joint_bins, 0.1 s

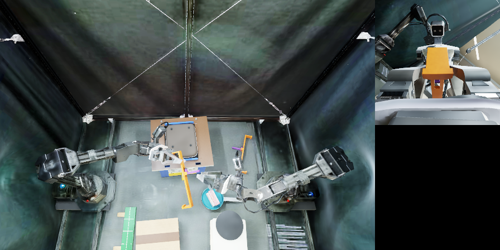R joints 22 -23 31 -82 48 151, -2 -55 362, 43 88 -20, -38 38 85, 41. L joints 27 -7 37 -128 62 74, 56 24 353, -32 -91 25, -39 37 84, 23. Camera -223 18 1238, 45 -2 -90, 0 -100 2

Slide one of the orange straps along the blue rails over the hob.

128 128 128 127 128 129 175 128 128 128 128 128 128 0
